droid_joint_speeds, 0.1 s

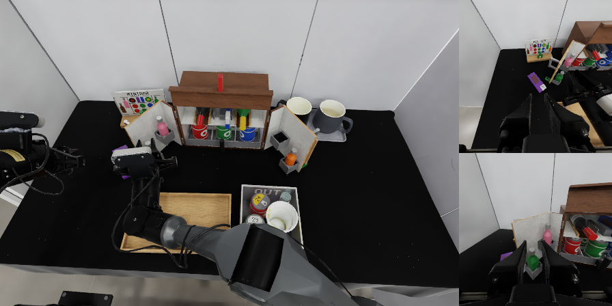R joints 68 138 -103 77 -57 -58, 382 173 153, 97 23 -8, 23 -97 -3, 26. L joints -4 58 -53 0 44 -1, 298 298 226, 68 -2 -73, -3 -100 0, 22. Camera 21 -49 638, 57 1 -82, 2 -100 0

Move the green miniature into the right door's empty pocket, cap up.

[0.03, 0.06, -0.07, 0.11, -0.02, -0.10, 0.74, 0.00, 0.00, 0.00, 0.00, 0.00, 0.00, 0.77]
